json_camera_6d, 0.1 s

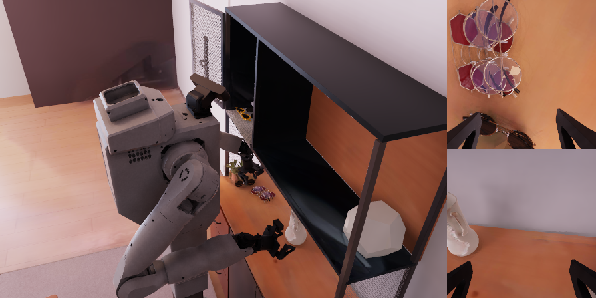R 257 378 1605, 84 7 54, 43 51 -74, 89. L 155 177 2233, 17 87 46, -76 42 -50, 70. Base. Head 17 58. Camera 1521, 0 -83 -56
{"right": {"position": [0.257, 0.378, 1.605], "rotation": [0.329, -0.856, -0.398, 0.429, 0.511, -0.745], "gripper": 0.089}, "left": {"position": [0.155, 0.177, 2.233], "rotation": [0.631, 0.260, -0.730, -0.756, 0.417, -0.505], "gripper": 0.070}, "base": [0.000, 0.000, 0.000], "head": [0.303, 1.004]}

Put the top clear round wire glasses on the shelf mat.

{"right": {"position": [0.257, 0.378, 1.605], "rotation": [0.329, -0.856, -0.398, 0.429, 0.511, -0.745], "gripper": 0.089}, "left": {"position": [0.175, 0.195, 2.240], "rotation": [0.654, 0.238, -0.718, -0.733, 0.436, -0.523], "gripper": 0.071}, "base": [0.000, 0.000, 0.000], "head": [0.303, 1.004]}
